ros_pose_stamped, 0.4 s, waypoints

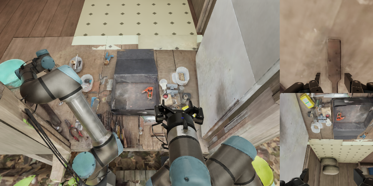R 146 -164 566, 86 -10 -50, 9 100 -5, 87. L 551 558 23, -41 -17 -90, 39 -92 -1, 50. Camera -145 -39 1086, 54 1 -84, 0 -100 -1
right_pose: {position: {x: 0.1460, y: -0.1638, z: 0.5661}, orientation: {x: 0.025, y: 0.865, z: -0.042, w: 0.499}}
right_gripper: {position: 0.0873}
left_pose: {position: {x: 0.5515, y: 0.5585, z: 0.0228}, orientation: {x: 0.954, y: 0.196, z: -0.225, w: 0.043}}
left_gripper: {position: 0.0502}

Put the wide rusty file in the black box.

left_pose: {position: {x: 0.5455, y: 0.5565, z: 0.0108}, orientation: {x: 0.954, y: 0.195, z: -0.224, w: 0.043}}
left_gripper: {position: 0.0496}
